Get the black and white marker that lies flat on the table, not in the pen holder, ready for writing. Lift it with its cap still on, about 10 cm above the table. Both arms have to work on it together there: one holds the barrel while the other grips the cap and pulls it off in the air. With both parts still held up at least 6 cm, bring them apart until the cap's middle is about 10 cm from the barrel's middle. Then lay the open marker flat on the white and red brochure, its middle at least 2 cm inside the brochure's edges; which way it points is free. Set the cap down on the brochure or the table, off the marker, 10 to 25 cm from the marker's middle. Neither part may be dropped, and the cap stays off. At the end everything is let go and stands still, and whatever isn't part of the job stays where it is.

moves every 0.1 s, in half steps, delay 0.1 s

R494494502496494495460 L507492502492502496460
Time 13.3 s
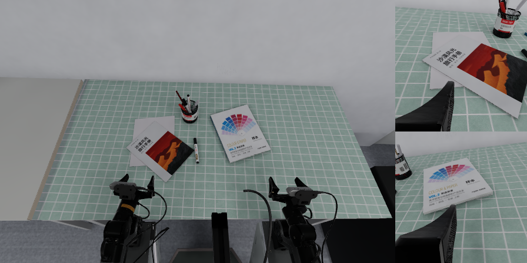C559 R584699313493532595599513503100 L442703316511538592599494491100

R487488506491490492460 L515482506483504493460
R479478511485482486465 L526468515470506487465
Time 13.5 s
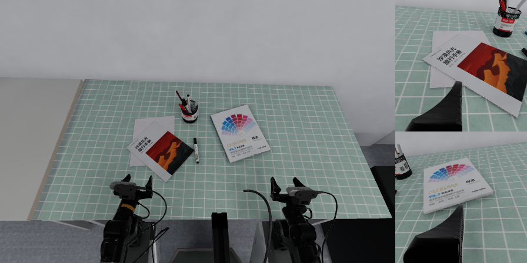C559 R583699313492533594599513504075 L442703317511540591599494491075

R472472516483476480484 L535458522463508483484
R467470520482472479495 L543460534458506482495
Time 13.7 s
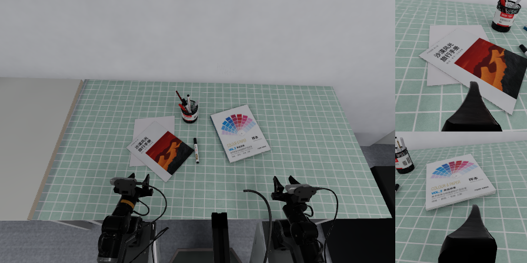C559 R582697314489537592599509508053 L444700318513548587599491490053

R463472521482470479500 L547464541455506486500
R461474522483470480500 L553474550456502489500
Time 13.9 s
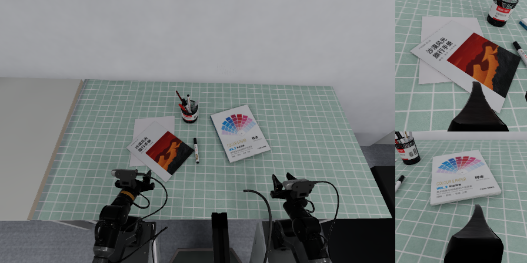C559 R578694316483544588598503518050 L448696321519560578598483489050

R460476524483468480500 L554480556460498494500
R458478525484468482500 L554490560466492501500
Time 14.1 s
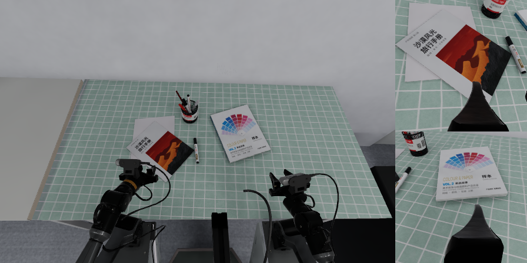C559 R575692318478549584596499526050 L453694325521569570597480491050

R456480525484468482500 L554496562470492504500
R456482525484466482500 L560504558472492505500
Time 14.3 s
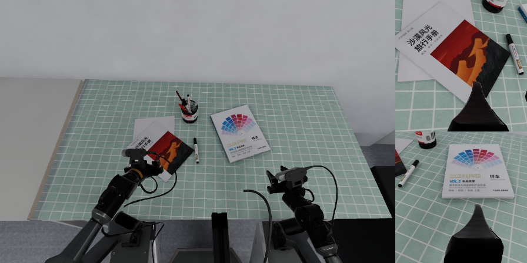C559 R572690320473554580594495535050 L457694330519575563598480495050

R454484526486466484500 L559510556475492506500
R450486527487464485500 L562516553479492507500
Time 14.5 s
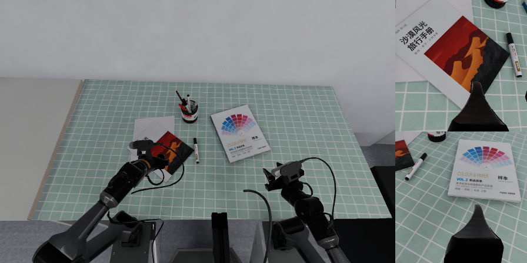C559 R569689321470558576591493542050 L461694334517579559598481498050

R450486527487464485500 L563522551482492508500
R448488528489464487500 L566526545486492509500
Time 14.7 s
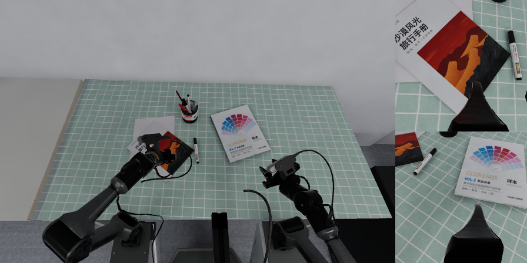C559 R565687324465562570586491551050 L466697339513584553599484501050

R448490526489464487500 L567530543489492510500
R445494525490462489500 L568534538491492511500
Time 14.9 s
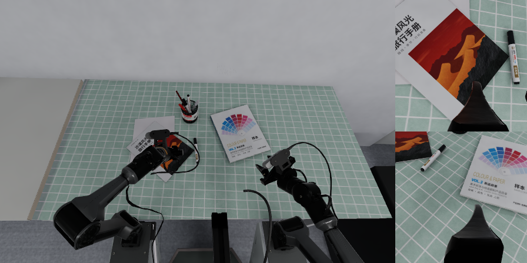C559 R561686326461566565580490559050 L471699342510586550599486504050

R445494525490462489500 L566538535491492511500
R442496523490462491500 L565542531493492511500
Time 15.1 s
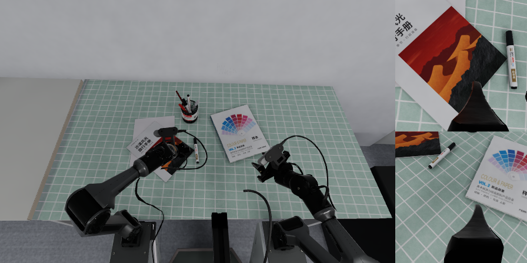C559 R557686328457569558573489567050 L477702346506588548599490506050

R440498522490462491500 L564544527495494510500
R439502520491462492500 L565548523497494511500
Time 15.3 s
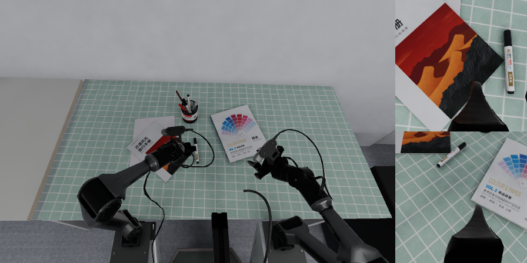C559 R551685331453572550564489576050 L483707349501589545599494509050

R441504520491464492500 L562550521499494511500
R458504512494474496500 L542534513500496506500
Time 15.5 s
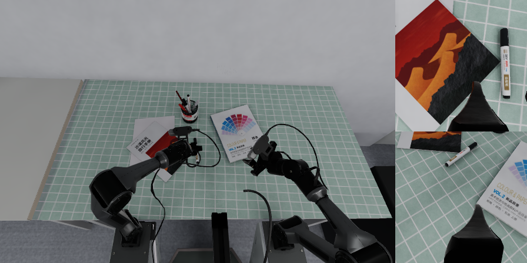C559 R548686332450575545557490581050 L488711350499589545599496510050

R461502509495478497500 L535532511502496506500
R463502508495478497500 L532530508
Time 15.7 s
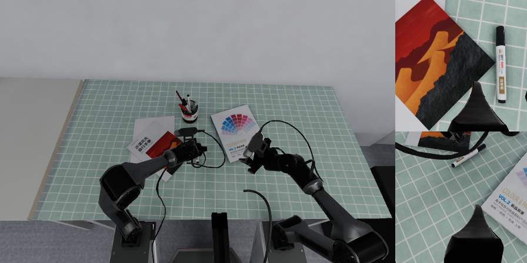C559 R544686334449576540551490585050 L491714351497589545599498511050

R463504508495478497500 L534532508502498506500
R470504506496482499500 L527524506
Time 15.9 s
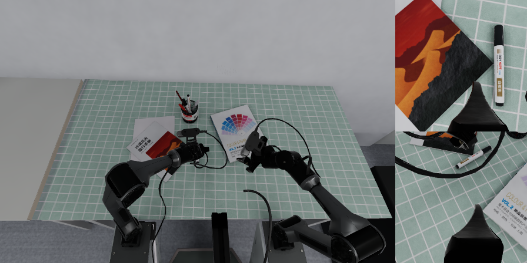C559 R541687335447577535545491589050 L494718352495589545599499512050

R474504504496484499500 L521522506
R478502503497486499500 L516520505
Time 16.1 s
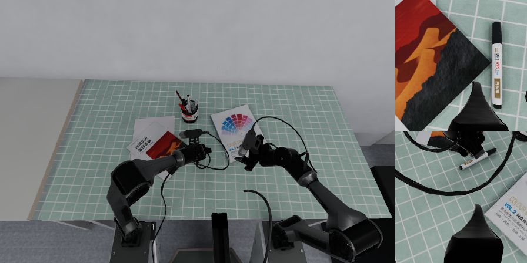C559 R540687335446577533543491590050 L495719352494589545599500512050

R478502503497488499500 L516520505
R480502503497488499500 L516518503
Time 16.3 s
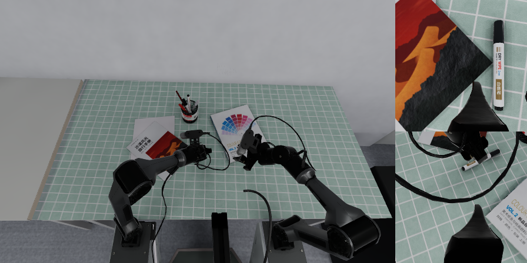C559 R538687335445578531540492591050 L495721352493589544599502513050

R482502502498490501500 L518516503
R482502502496490501500 L520514504502502499500
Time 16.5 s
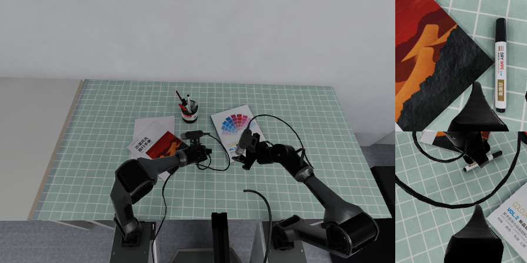C559 R537687336445578529537492592050 L495722352492589544599502513050

R482502502496490501500 L520516504
R485502501498492501500 L518510503
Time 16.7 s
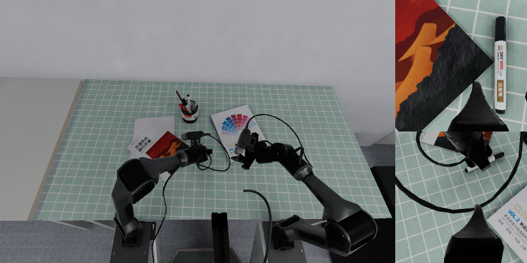C559 R536688336444578527535493593050 L496724353491589544599503513050

R489502499498494501500 L515504501
R493500498 L513500502
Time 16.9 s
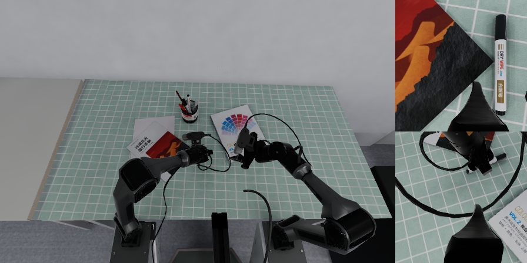C559 R535688336444578527534492594050 L496725353491589544599503513050

R493500498 L513500502
R493500498 L513500502
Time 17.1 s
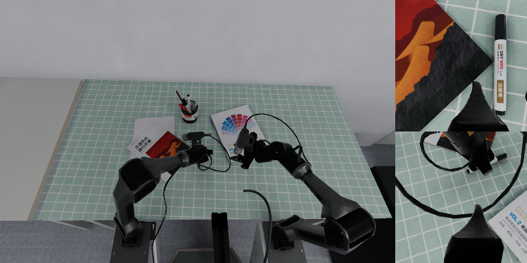C559 R535688336444578526534493594050 L496725353491589544599503513050

R494500500 L513500502
R496500499 L511500501
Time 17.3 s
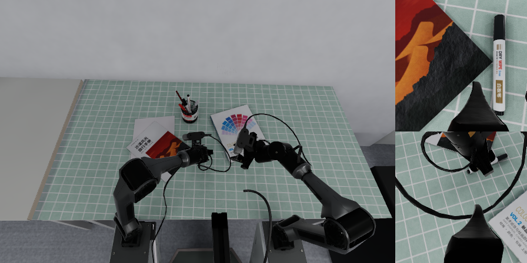C559 R535688336443578526533493594050 L497725353492589545599503513050

L504500501
hold
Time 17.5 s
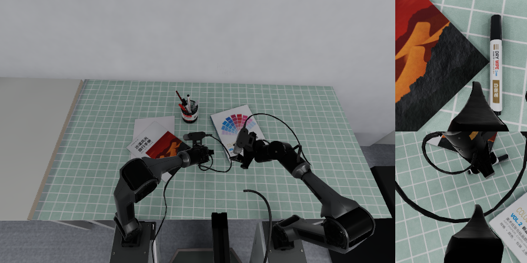C559 R535688336443578525533493594050 L497725353492589545599502512050

hold
hold
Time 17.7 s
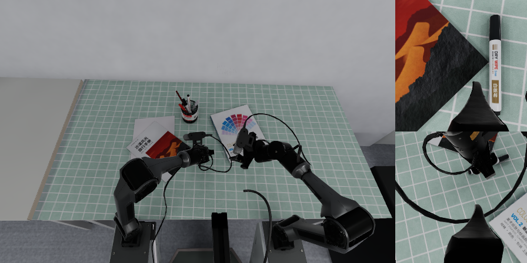C559 R534688336443578525532493594050 L498725353493589545599502512050

L503512503500500500480
L506524506500500500480
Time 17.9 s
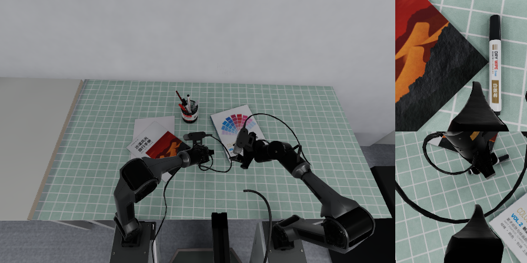C559 R534688336443578525532493594050 L498725353493589545599502512045

L506534506500502500490
L504540507
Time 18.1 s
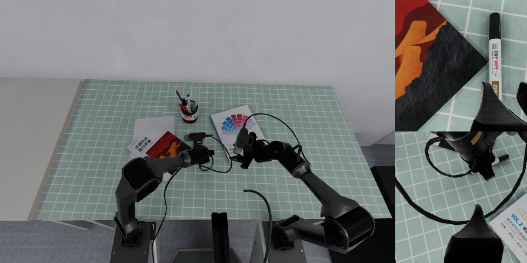C559 R534688336443578525532493594050 L498727353493589545599502512031

L501540504
L496540501499502503500
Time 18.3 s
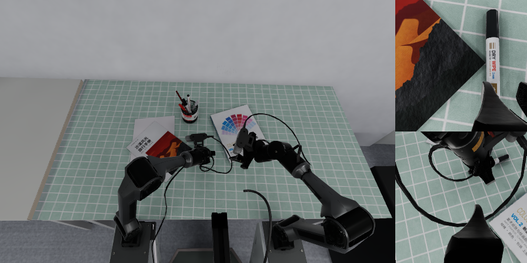C559 R534688336443578525532493594050 L500730354494589546599501511030

L491536499
L489530497
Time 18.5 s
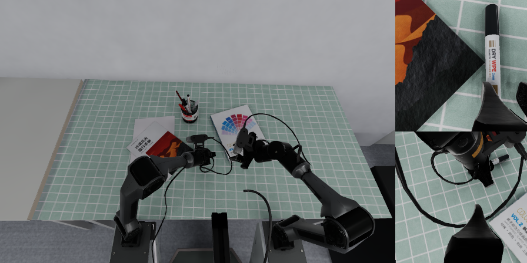C559 R534688336443578525532493594050 L500733354494589546599501510030

L489522497
L487516500
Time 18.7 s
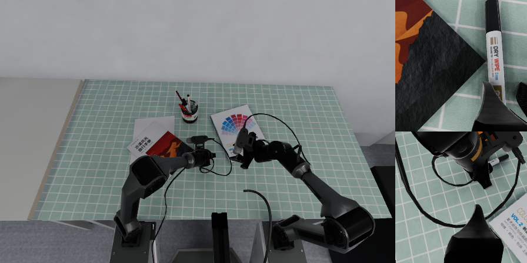C559 R534688336443578525532493594050 L500735354494589546600502510030

L487510500499498503470
L487508498499498503470
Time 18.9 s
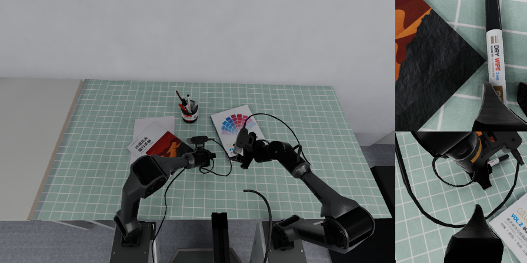C559 R534688336443578525532493594050 L500735354494589546600501510016

L487508498499498503485
L487508498499498503486
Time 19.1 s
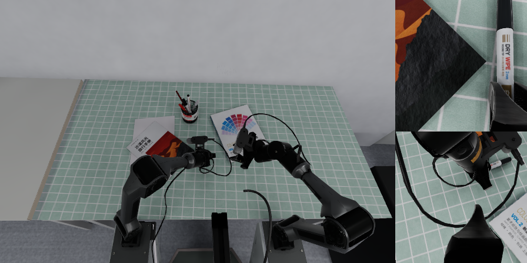C559 R534688336443578525532493594050 L500736354494589546600501510015

L487506498499498503486
L489506497499498503486
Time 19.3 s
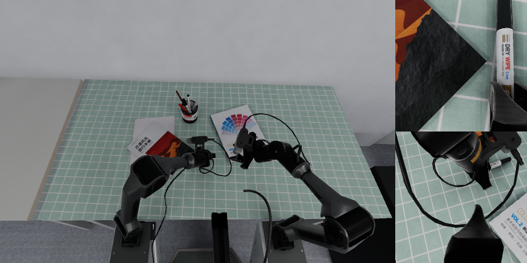C559 R534688336443578525532493594050 L500736354494588546600501510015

R494500502499496498500 L489494497
R488502502499494498500 L490482495
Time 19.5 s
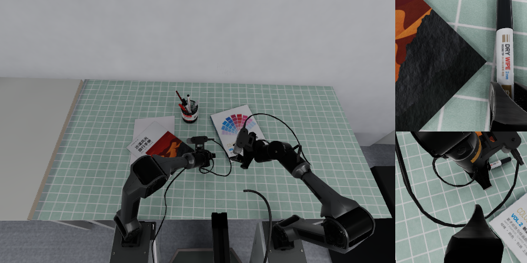C559 R534688336443578525532494594050 L500736355494588546600501510015

R480506504497488499500 L491468492498502501490
R476508504497484499500 L489454491498504501490
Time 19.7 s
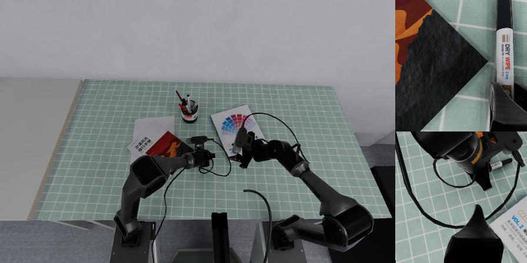C559 R533688337443579523530494595050 L499735354494589546600502509015

R472508503497482499500 L488444489500520500490
R468508504497480499500 L487444487500534500490
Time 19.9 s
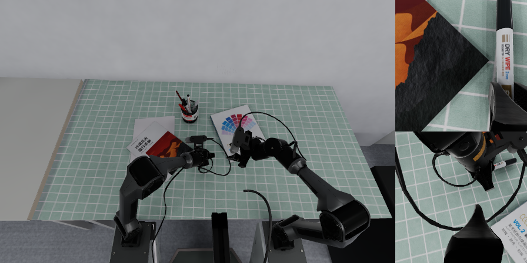C559 R531689337442579520526494596050 L499732353495589546600502507015

R468508504498480501500 L486448484500544500490
R467510503498480501500 L487452481499548498490
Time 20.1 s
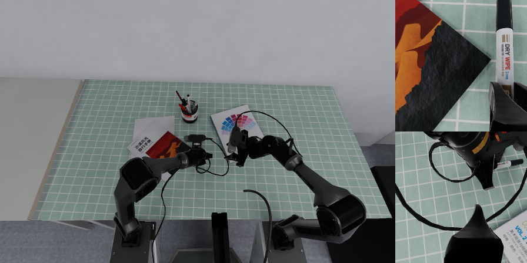C559 R528690338441579515519495598050 L496728352499589545600504495015

R468510500498482501500 L488454477501550496490
R468510500498482501500 L487456475501550496490
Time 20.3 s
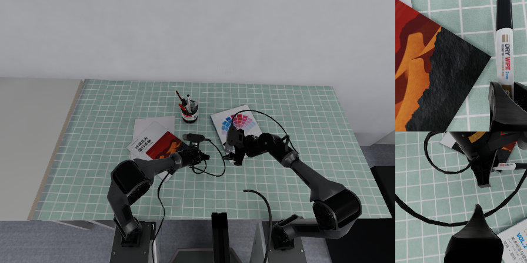C559 R525690338440579512515496599050 L494725351503590544599504484015

R468510500496480501500 L487458473501550496490
R468510500496480501500 L487460473503550495490
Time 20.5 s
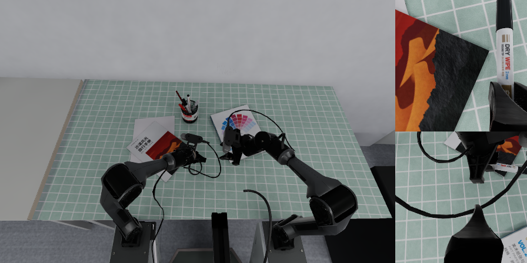C559 R523691338440579509510496599050 L492723348510590542596503471015

R468512498496480501500 L487464473503552495490
R468512498496480501500 L484464472503552495490
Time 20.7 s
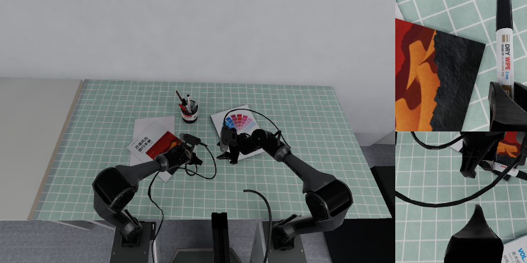C559 R519693339439579504503497600050 L490720345517591539589503454015

R470512498498480501500 L484466472503552495490
R470512498498482501500 L484466470504550492490
